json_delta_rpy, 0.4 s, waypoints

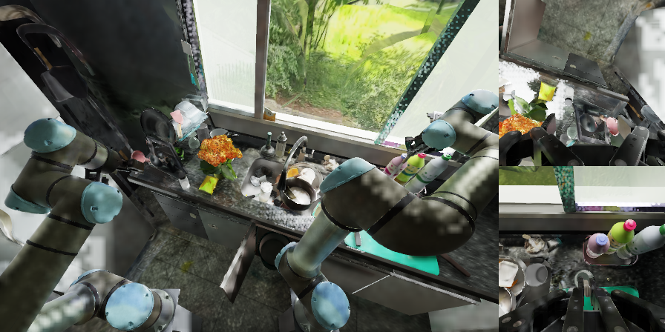R 508 -736 354, 29 -10 -95, -34 -94 0, 10. L 372 364 400, 43 0 -90, -2 100 0, 88. Camera -92 -57 959, 66 0 -75, 0 -100 0

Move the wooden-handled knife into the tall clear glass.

{"right": {"position": {"x": 1.3, "y": 6.9, "z": -110.9}, "rotation": {"roll": -4.9, "pitch": 1.4, "yaw": 0.1}, "grip": 0.00}, "left": {"position": {"x": 0.0, "y": 0.0, "z": 0.1}}}
